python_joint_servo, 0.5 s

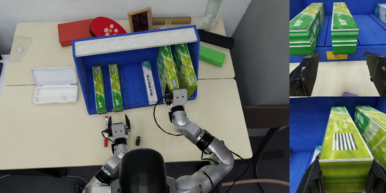R joints -47 -58 39 -18 75 10 -43, 404 -127 198, 99 12 -9, 11 -99 -2, 36. L joints -9 20 -35 -21 -21 16 47, 318 96 66, 98 12 -16, 12 -99 -1, 59. Camera -12 6 1035, 40 -3 -91, -3 -100 1
right.servo_j([-0.813, -1.008, 0.684, -0.306, 1.310, 0.168, -0.750])
right.gripper.move(0.036)
left.servo_j([-0.160, 0.342, -0.610, -0.363, -0.370, 0.272, 0.820])
left.gripper.move(0.059)

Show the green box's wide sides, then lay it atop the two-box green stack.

right.servo_j([-0.825, -1.002, 0.685, -0.288, 1.295, 0.162, -0.739])
right.gripper.move(0.023)
left.servo_j([-0.177, 0.312, -0.634, -0.341, -0.337, 0.251, 0.843])
left.gripper.move(0.060)
